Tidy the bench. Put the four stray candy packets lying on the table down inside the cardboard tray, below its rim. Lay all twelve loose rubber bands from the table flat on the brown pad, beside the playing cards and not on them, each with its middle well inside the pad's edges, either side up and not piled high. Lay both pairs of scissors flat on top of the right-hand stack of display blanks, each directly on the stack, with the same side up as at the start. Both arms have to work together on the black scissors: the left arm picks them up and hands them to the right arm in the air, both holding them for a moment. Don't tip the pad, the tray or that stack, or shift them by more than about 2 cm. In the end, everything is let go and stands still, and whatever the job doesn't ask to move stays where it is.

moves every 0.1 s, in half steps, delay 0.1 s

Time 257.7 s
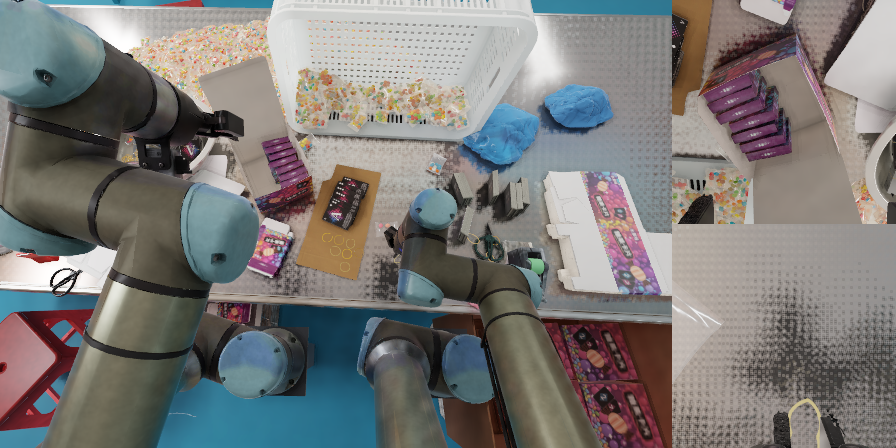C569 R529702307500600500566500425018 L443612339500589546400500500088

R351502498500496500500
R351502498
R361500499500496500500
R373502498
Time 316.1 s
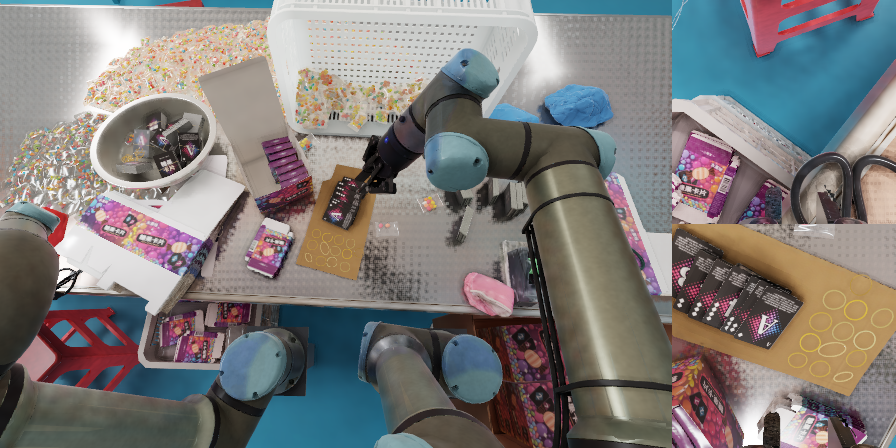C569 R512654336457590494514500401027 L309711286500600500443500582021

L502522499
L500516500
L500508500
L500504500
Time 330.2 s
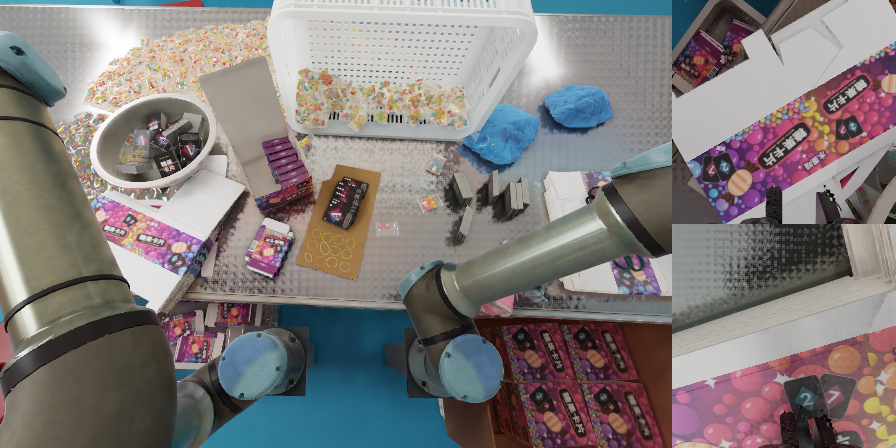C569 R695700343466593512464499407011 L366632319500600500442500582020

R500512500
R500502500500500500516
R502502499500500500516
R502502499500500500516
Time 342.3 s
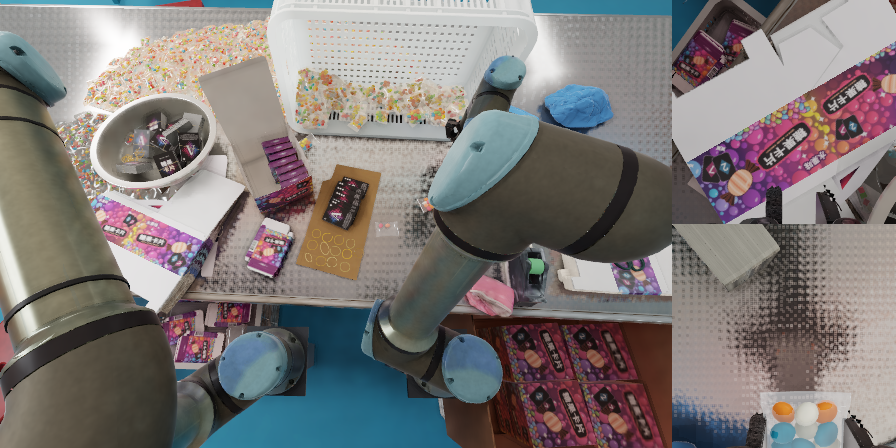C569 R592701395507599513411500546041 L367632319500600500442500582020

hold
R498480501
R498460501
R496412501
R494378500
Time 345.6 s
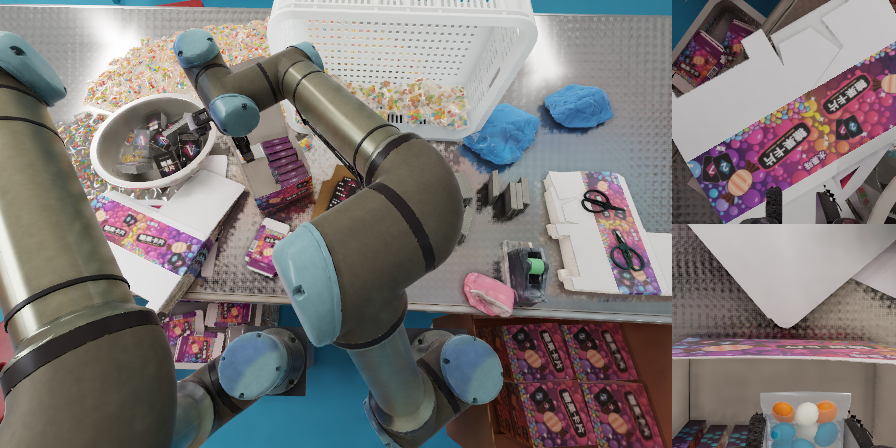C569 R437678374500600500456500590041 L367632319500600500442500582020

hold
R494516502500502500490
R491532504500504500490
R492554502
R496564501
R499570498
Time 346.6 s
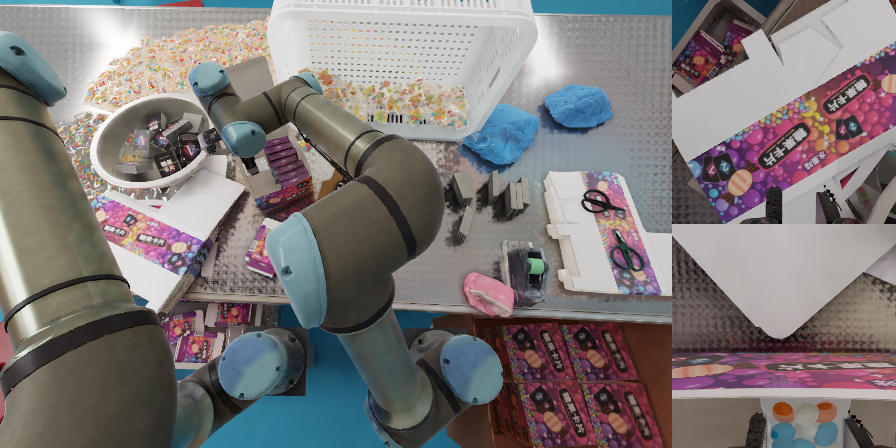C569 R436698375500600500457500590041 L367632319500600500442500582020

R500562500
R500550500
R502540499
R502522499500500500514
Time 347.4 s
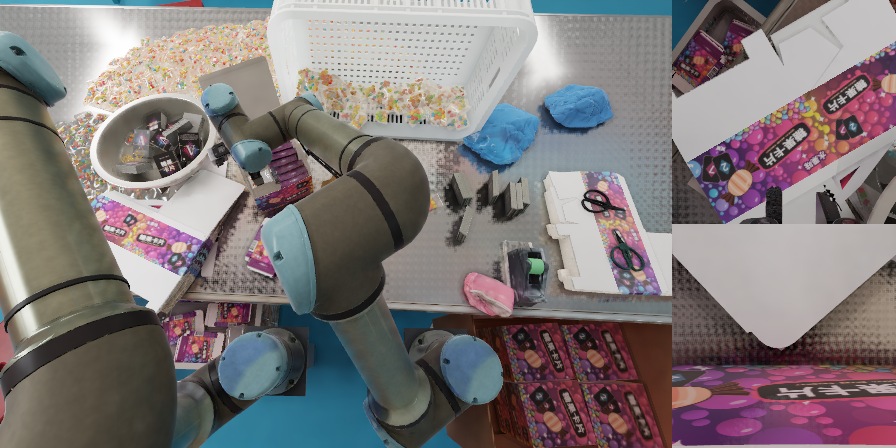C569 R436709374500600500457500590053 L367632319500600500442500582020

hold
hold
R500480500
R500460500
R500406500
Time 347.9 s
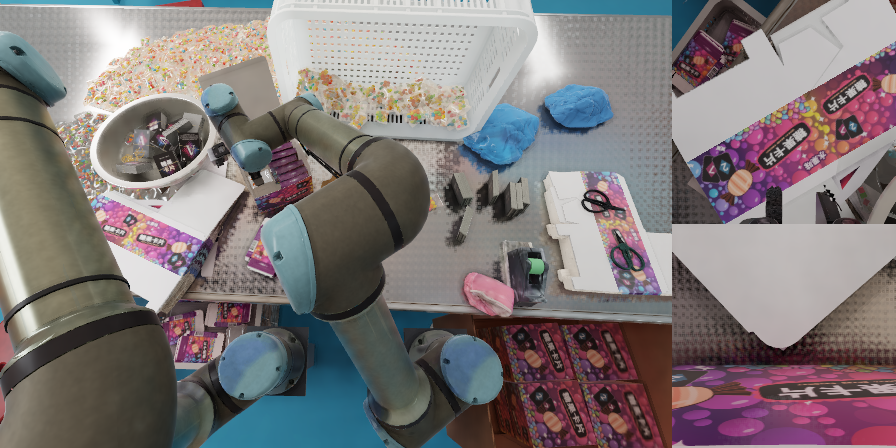C569 R436707374500600500457500590053 L367632319500600500442500582020

R501366502
R530358496
R560380493
R613430483500504500500
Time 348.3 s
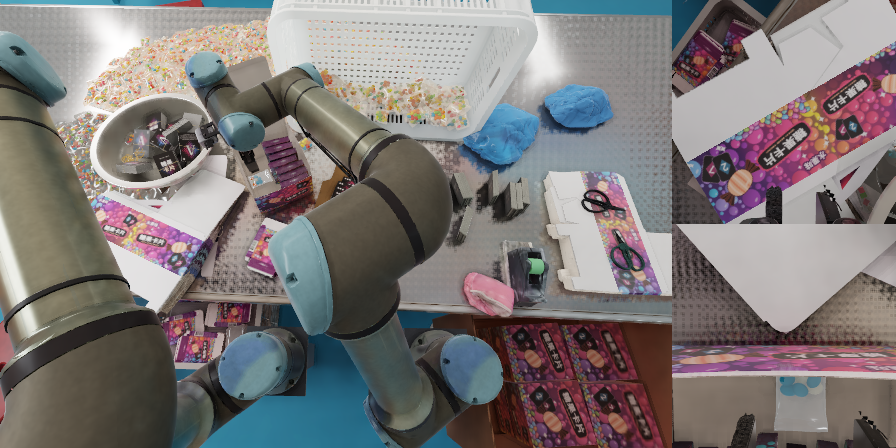C569 R441685373500600500457500590053 L367632319500600500442500582020

R641464480
R665492474
R663492476502504499500
R663496474
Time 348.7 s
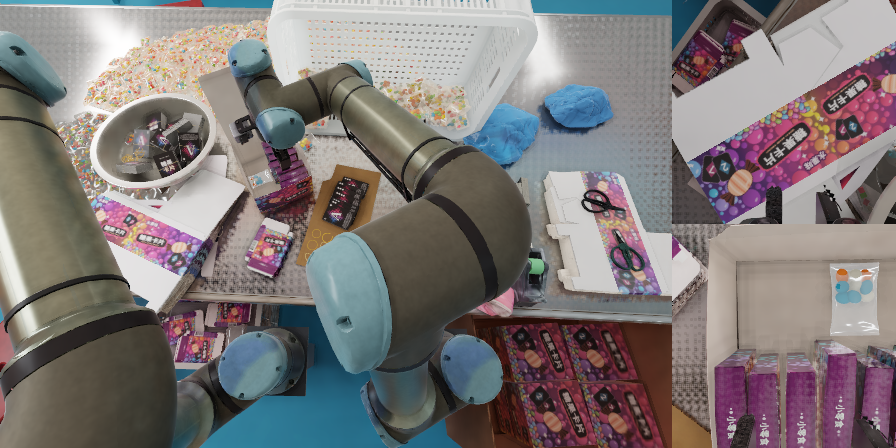C569 R468681369500600499459501591053 L367632319500600500442500582020

R663496476
R663496474500502500500
R663496476500504500500
R663496474
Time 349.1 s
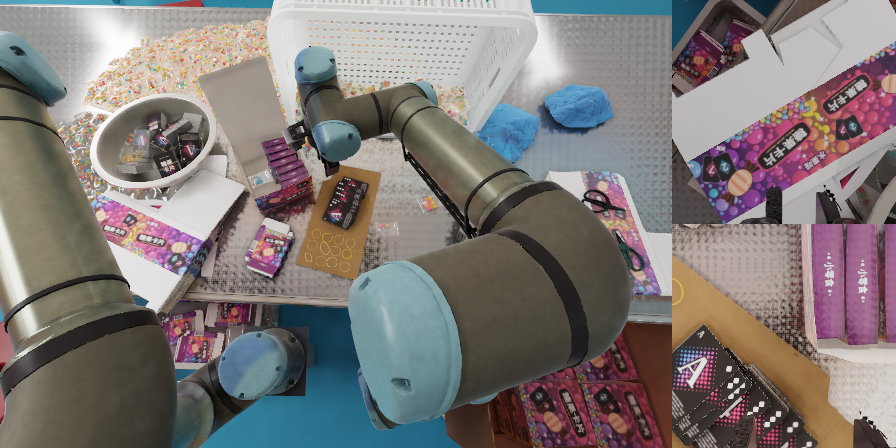C569 R498680364500600499462501592053 L367632319500600500442500582020

R663496476500504500500
R663496474502504499500
R663496476502504499500
R663496474502504499500
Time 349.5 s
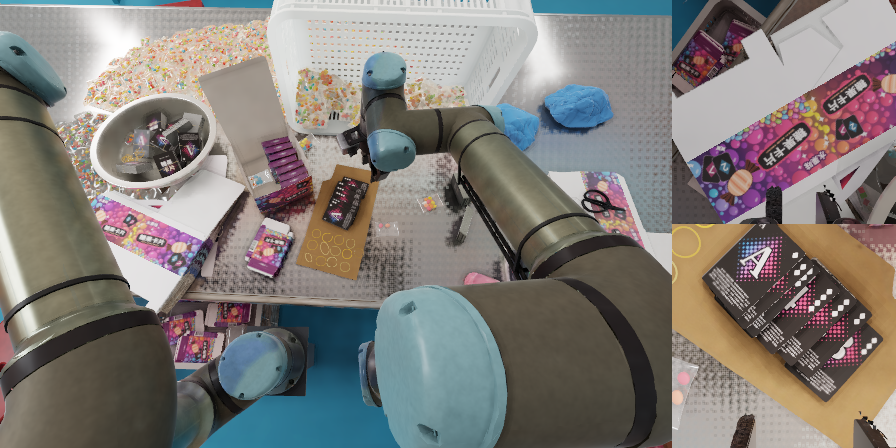C569 R527680360500600500464500593053 L367632319500600500442500582020

R665496476
R663500474500504500500
R663502474500504500500
R625534480
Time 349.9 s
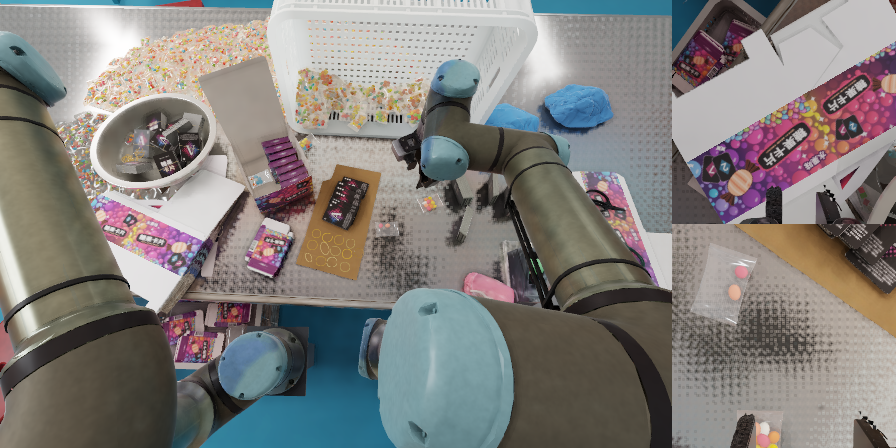C569 R557680355500600499466501594053 L367632319500600500442500582020

R589566485
R540578494
R520566497
R500534500
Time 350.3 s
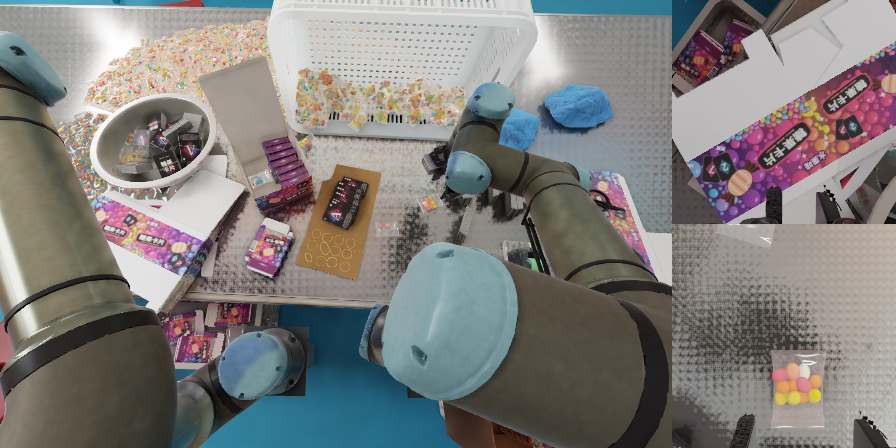C569 R569692354500600500467500594053 L367632319500600500442500582020

R499514498
hold
hold
R500514500
R500530500
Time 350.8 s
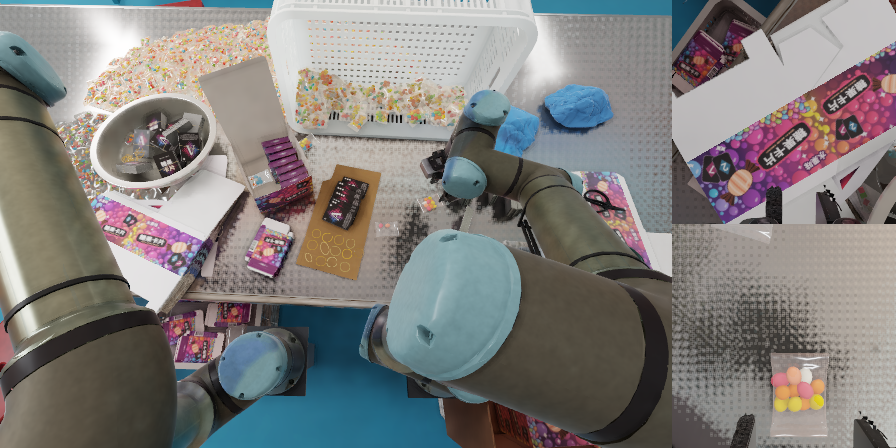C569 R569694353500600500467500594053 L367632319500600500442500582020

R498564501
R498584501
R498584501
R500566500
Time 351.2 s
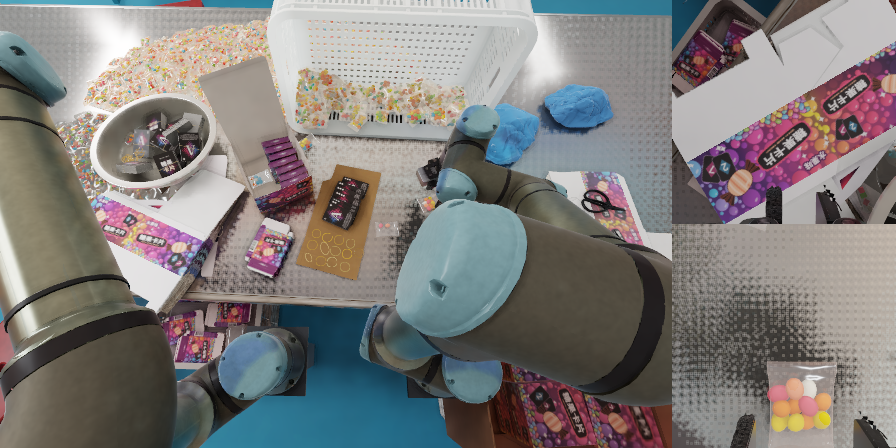C569 R568709354500600500467500594053 L367632319500600500442500582020

R500544500
R500532500
R500516500
R500506500
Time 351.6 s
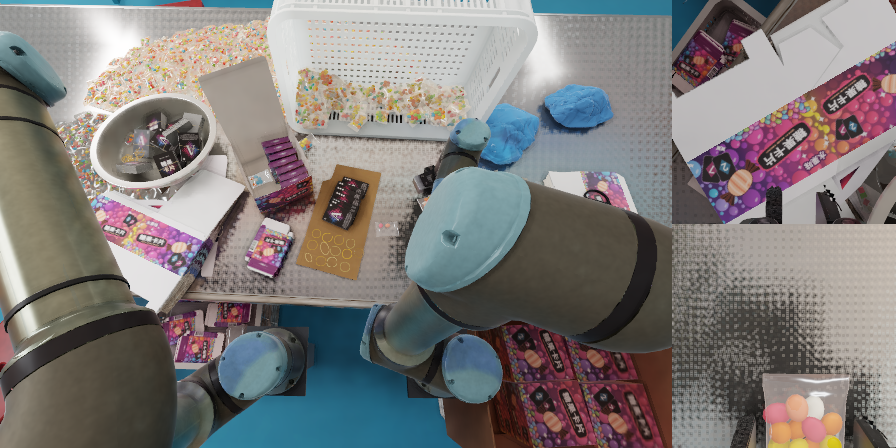C569 R568714354500600500467500594053 L367632319500600500442500582020

hold
hold
R500500500500500500479
R500500500500500500479
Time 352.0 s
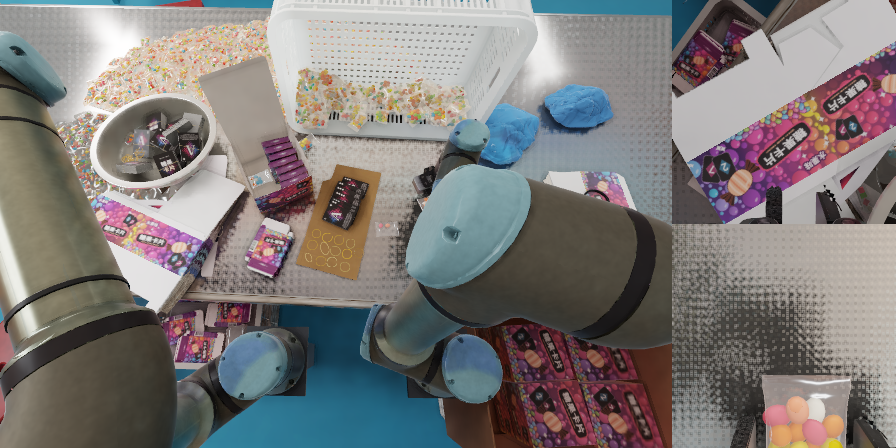C569 R568714354500600500467500594052 L367632319500600500442500582020

R500500500500500500479
R500500500500500500491
R500500500500500500491
R500500500500500500491
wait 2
R500476500
R500450500
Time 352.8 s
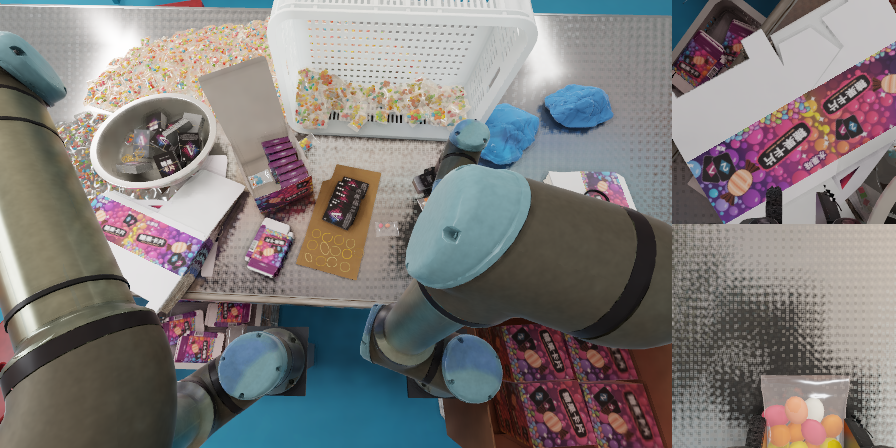C569 R568712353500600499467501594041 L367632319500600500442500582020

R501430502
R501430502
R501454502
R501478502
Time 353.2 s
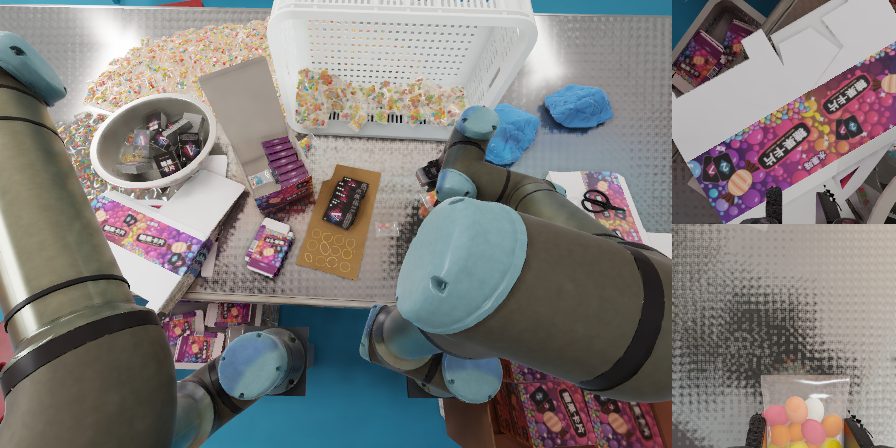C569 R568701353500600500467500594041 L367632319500600500442500582020

hold
hold
R501482502
R501464502
R498418501
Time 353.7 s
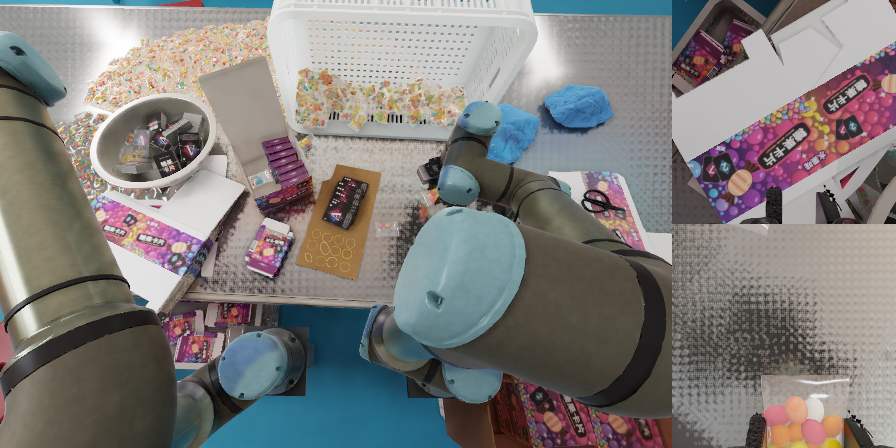C569 R568699353500600500467500594041 L367632319500600500442500582020

R496384501
R465380507
R435402511
R387446517
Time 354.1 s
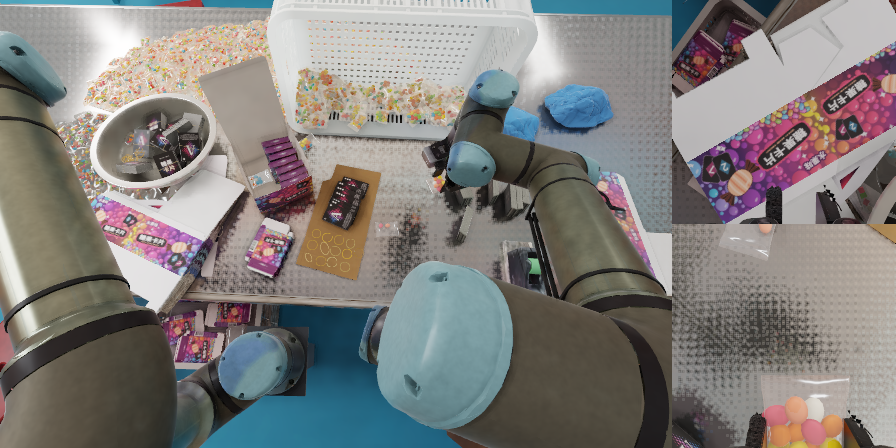C569 R563680354500600500467500594041 L367632319500600500442500582020

R365474523500496500490
R347498525
R347500525
R347500525500498500490
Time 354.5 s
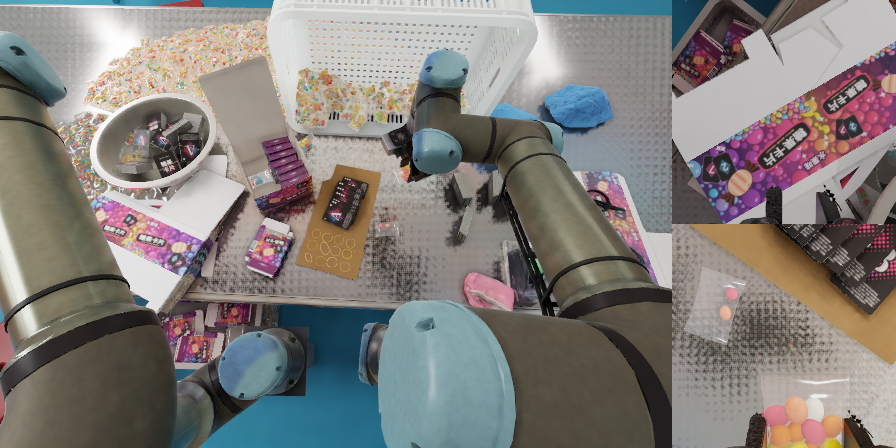C569 R537676359500600500465500594041 L367632319500600500442500582020

R347502525500496500490
R347502525
R347502523500496500490
R347500523
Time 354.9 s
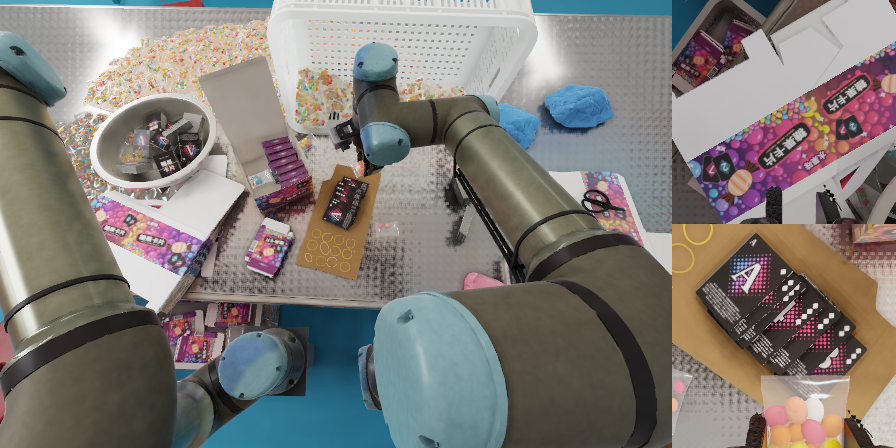C569 R509676363501600500463500593041 L367632319500600500442500582020

R347502525500496500490
R347502525500496500490
R347502525
R347502523498496501490
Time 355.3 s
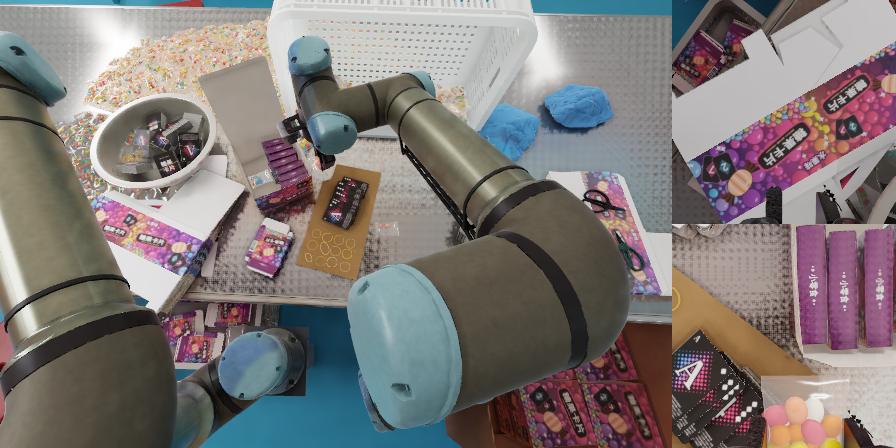C569 R481676368501600500461500592041 L367632319500600500442500582020

R347502523
R347504523500496500490
R347502523
R365504523500496500490
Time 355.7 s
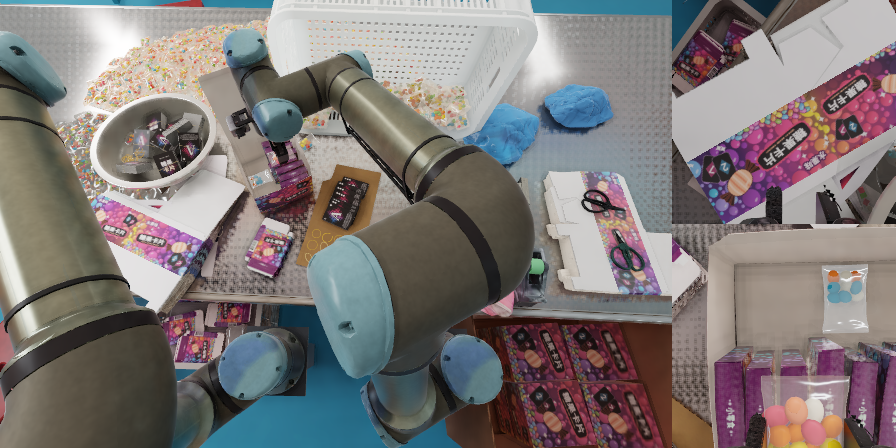C569 R453676372501600500459500591041 L367632319500600500442500582020

R381504519
R429516512
R462528504
R492524500
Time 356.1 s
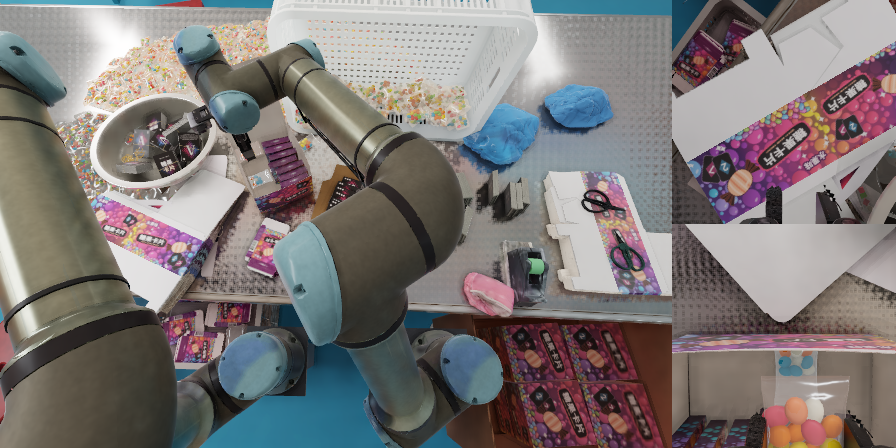C569 R438678375500600500458500591041 L367632319500600500442500582020

R496514499
hold
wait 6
R500514500
R500528500
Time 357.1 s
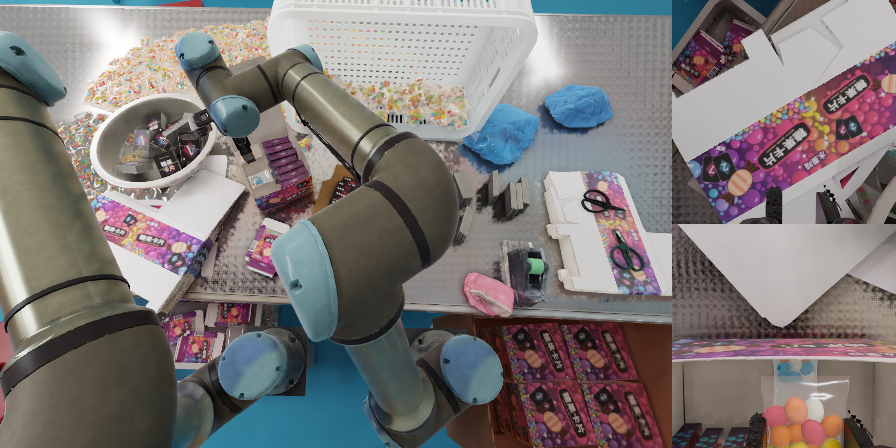C569 R437680375500600500458500591041 L367632319500600500442500582020

R502550499
R502558499
R502566499
R501564498
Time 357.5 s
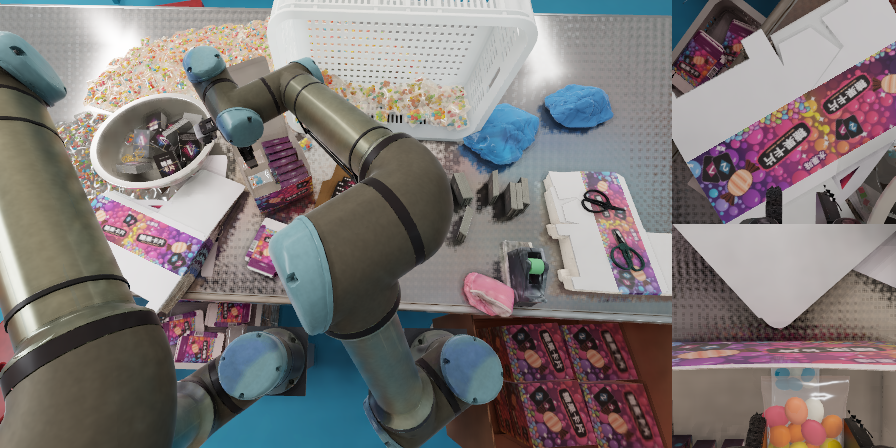C569 R437690375500600500458500591041 L367632319500600500442500582020

R501566498
R501564498
R500560500
R501554498
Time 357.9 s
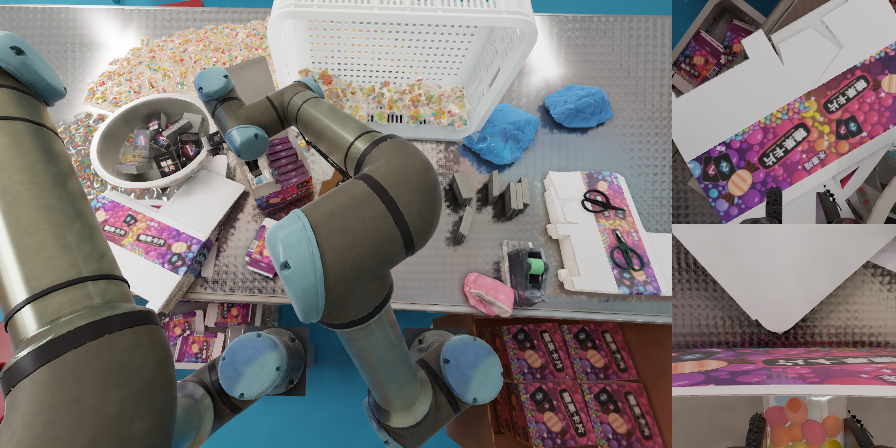C569 R437701375500600500458500591042 L367632319500600500442500582020

R501544498
R501538498
R500520500500500500514
R500510500500500500512
